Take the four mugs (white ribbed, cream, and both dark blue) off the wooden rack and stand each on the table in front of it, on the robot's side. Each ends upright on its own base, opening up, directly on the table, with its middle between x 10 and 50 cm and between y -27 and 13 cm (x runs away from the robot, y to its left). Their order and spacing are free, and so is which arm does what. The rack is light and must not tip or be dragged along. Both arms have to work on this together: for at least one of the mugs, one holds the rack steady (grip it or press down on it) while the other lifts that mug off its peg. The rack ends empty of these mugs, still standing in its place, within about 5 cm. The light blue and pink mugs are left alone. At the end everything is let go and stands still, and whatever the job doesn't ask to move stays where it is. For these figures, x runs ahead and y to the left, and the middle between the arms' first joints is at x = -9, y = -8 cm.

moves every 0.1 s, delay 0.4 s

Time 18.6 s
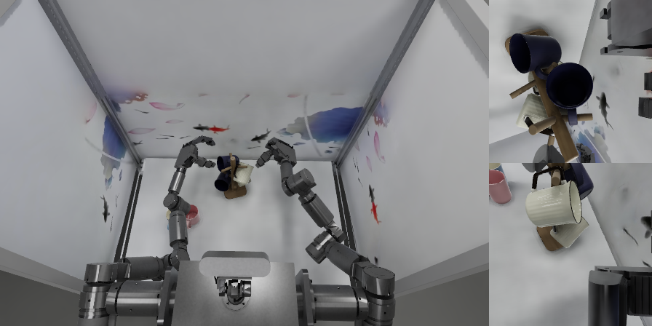C557 R529776437437577500448457426124e587764339 L461778441587549498488525596103e440772317

L512529499479487480500e514485501
L515530494480489483500e513486500
L516526491483491485500e512486500
L514521491487494491500e509490500
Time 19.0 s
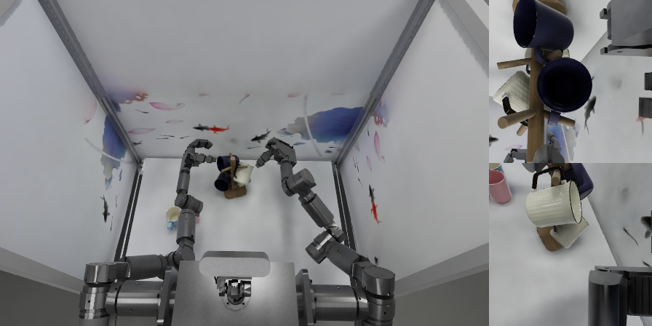C557 R529776437437577500448457426124e587764339 L462787447598516512481558579103e446765318

L509512494492497494500e504494500
L504504498497499498500e501498501
hold
hold
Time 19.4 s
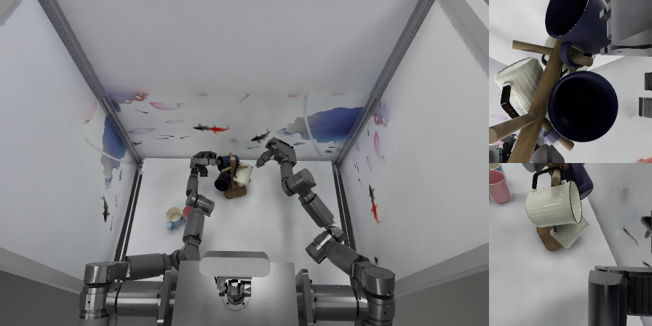C557 R529776437437577500448457426124e587764339 L468798443597501522486579560104e450761318

hold
hold
hold
hold
